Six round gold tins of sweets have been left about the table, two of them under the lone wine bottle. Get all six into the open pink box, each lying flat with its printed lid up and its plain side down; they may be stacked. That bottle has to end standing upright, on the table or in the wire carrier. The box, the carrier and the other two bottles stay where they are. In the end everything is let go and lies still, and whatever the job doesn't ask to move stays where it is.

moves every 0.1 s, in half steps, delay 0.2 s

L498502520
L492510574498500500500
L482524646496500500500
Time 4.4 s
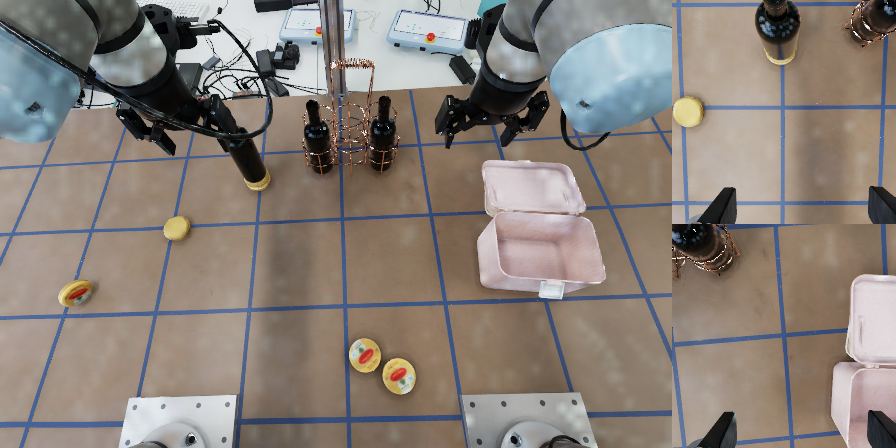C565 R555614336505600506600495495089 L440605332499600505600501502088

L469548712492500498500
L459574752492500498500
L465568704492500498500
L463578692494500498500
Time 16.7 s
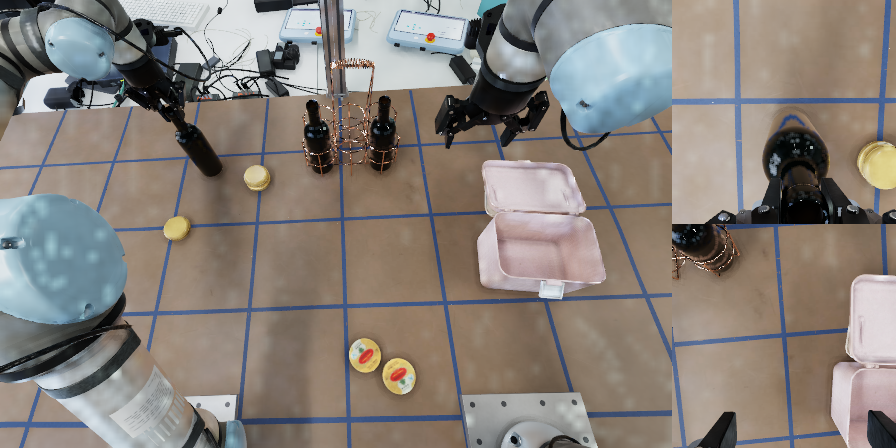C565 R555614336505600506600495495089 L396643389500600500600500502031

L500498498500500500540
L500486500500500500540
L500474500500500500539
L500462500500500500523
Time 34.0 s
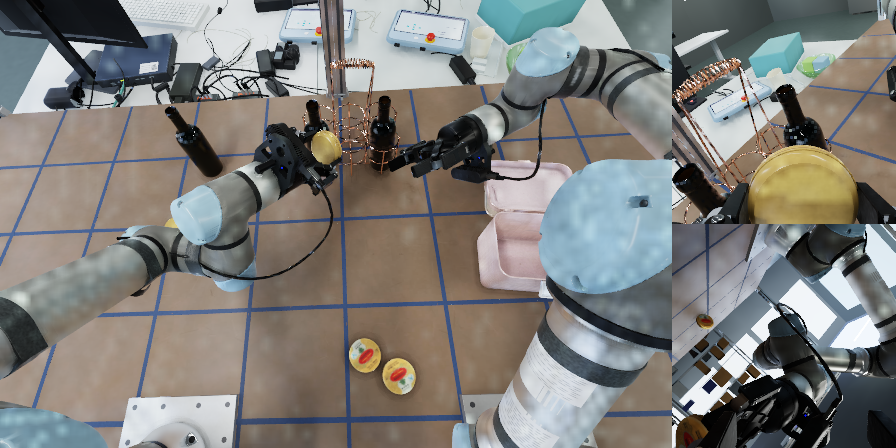C565 R522625332413500452534429438089 L492632354557542570564530430072

L598472404568552494490
L586482398564548496490
L574490396560542498490
L560496402552536498490
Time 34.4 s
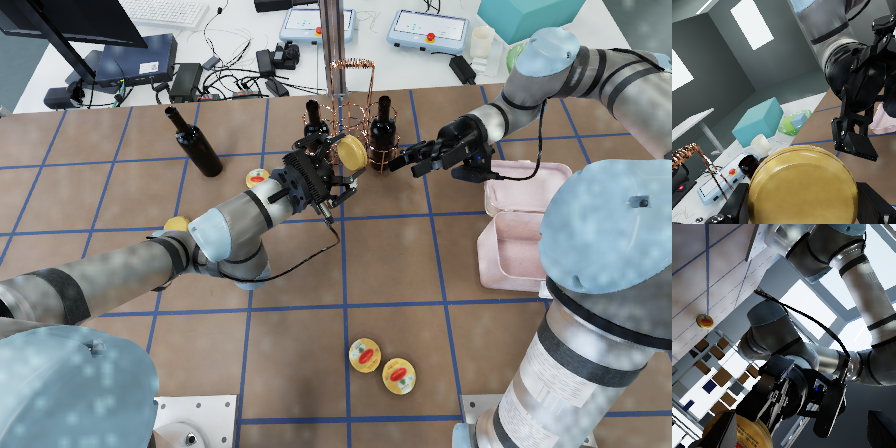C565 R522625332413500452534429438089 L507626345576518563548551429072

L548502416544530498490
L534504436532522500490
L520504458520514500490
L512504476512508500490
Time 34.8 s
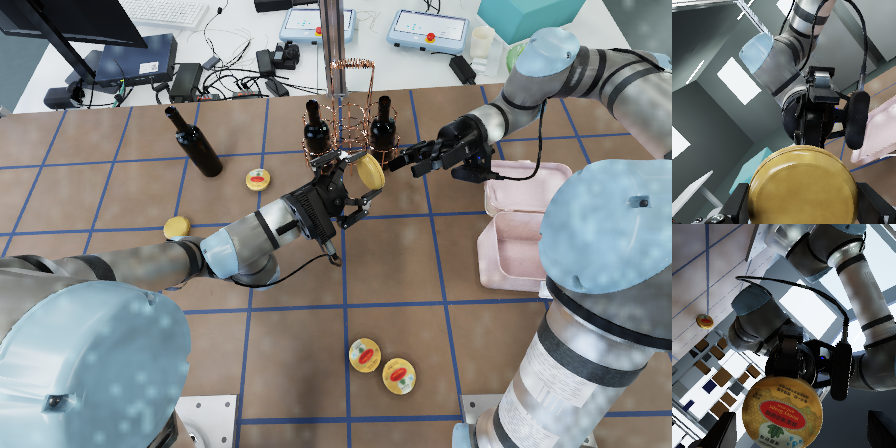C565 R522625332413500452534429438089 L515625333585504553538566435072

L506504488506504500490
L502504496
hold
hold
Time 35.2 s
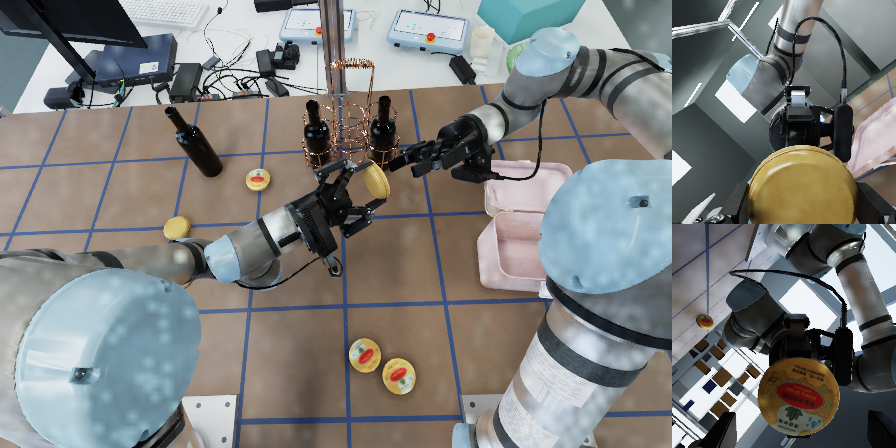C565 R522625332413500452534429438089 L517625329587500549535571438072

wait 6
R492500494
R482500490
R476500486
R476500488
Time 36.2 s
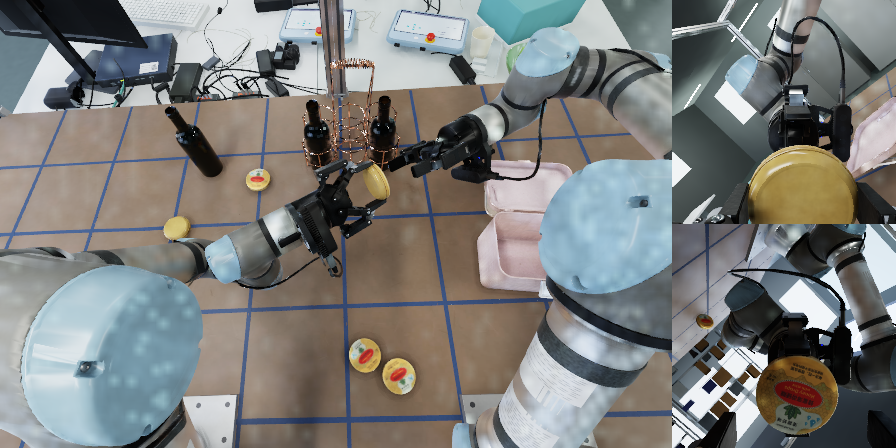C565 R522625332413500452534429438089 L517626329587500549534571438072

R474500486
R476500488
R476500488
R478500488
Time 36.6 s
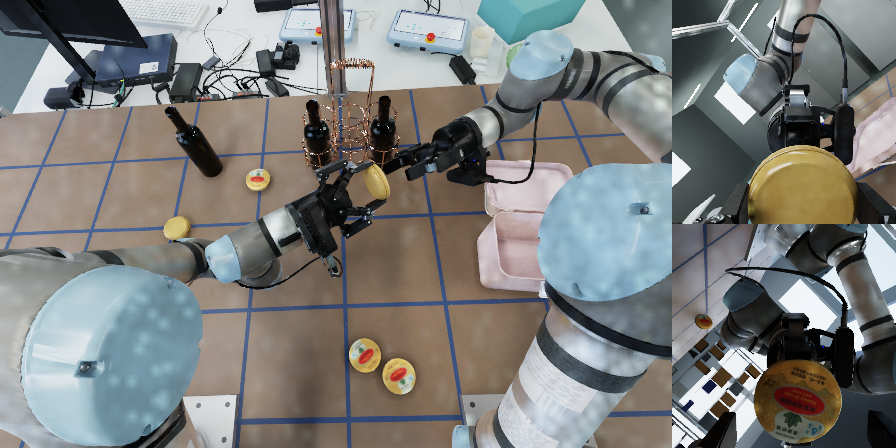C565 R519625330413500452534429438089 L517626329587500549534571438072

R478500488
R480500490
R482500490
R486500492
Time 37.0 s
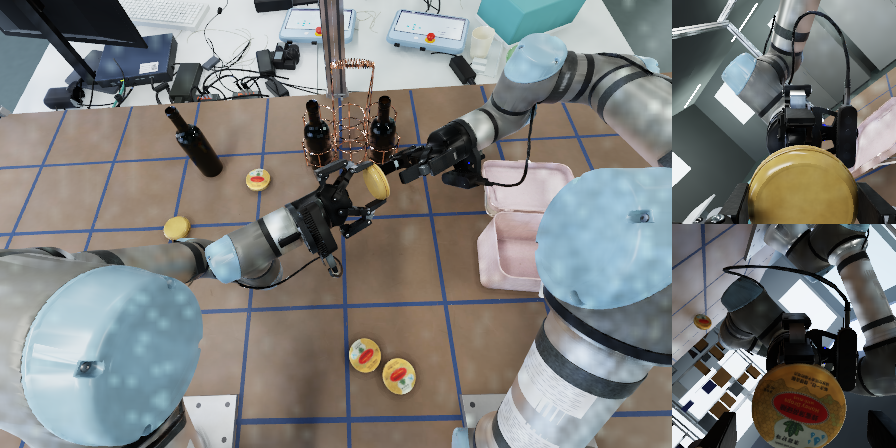C565 R516625329413500452534429438089 L517626329587500549534571438072

R486500492
R488500494
R488500494
R490500494
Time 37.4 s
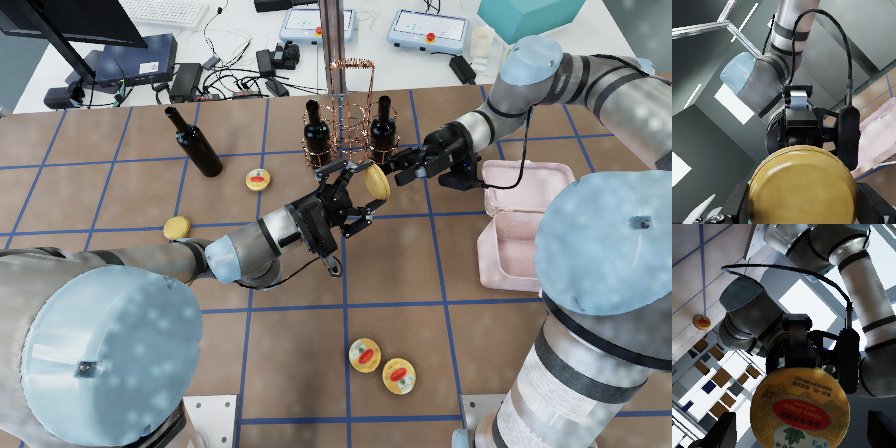C565 R515625328413500452534429438089 L517626329587500549534571438072

R490498494
R492498496
R492500496
R492500496
